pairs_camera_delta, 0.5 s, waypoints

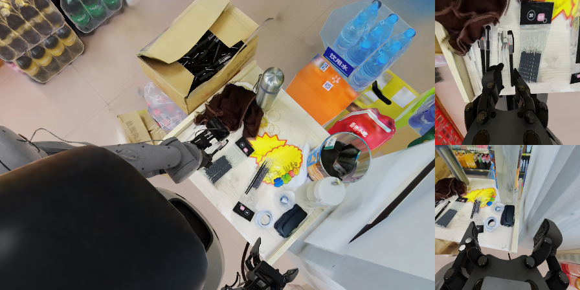R 172 297 909, 60 -70 40, 78 61 -11, 121. L -33 25 1045, 28 -5 96, 65 74 -15, 17. Camera 1083, -1 -19 -98

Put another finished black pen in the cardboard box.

L: position x=+11 y=+2 z=+9 rotation rx=-0.3 ry=-0.2 rz=-0.1 grip=-1
